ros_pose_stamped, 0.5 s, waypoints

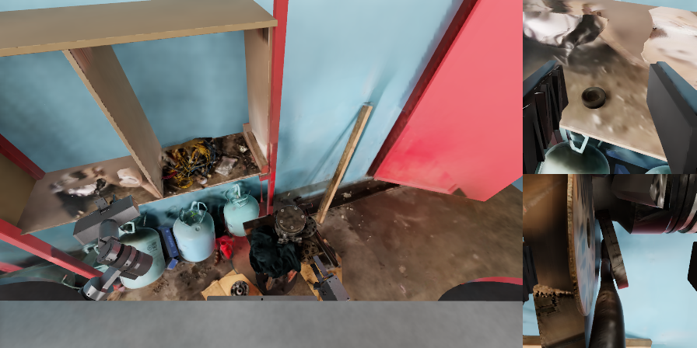R 343 -217 19, 92 39 0, 0 0 100, 70. L 474 548 281, 74 55 -37, 60 -80 0, 37. Base. Camera 61 -1 929, 64 0 -77, 0 -100 0
right_pose: {position: {x: 0.3427, y: -0.2174, z: 0.0186}, orientation: {x: 0.392, y: 0.589, z: 0.588, w: 0.391}}
right_gripper: {position: 0.0702}
left_pose: {position: {x: 0.4736, y: 0.5481, z: 0.2814}, orientation: {x: -0.787, y: -0.261, z: -0.531, w: 0.176}}
left_gripper: {position: 0.0369}
base: {forward: 0.0000, left: 0.0000, turn_left: 0.000}

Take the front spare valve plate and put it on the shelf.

right_pose: {position: {x: 0.3508, y: -0.2143, z: 0.0010}, orientation: {x: 0.392, y: 0.589, z: 0.588, w: 0.391}}
right_gripper: {position: 0.0694}
left_pose: {position: {x: 0.4738, y: 0.5479, z: 0.2815}, orientation: {x: -0.786, y: -0.261, z: -0.532, w: 0.176}}
left_gripper: {position: 0.0351}
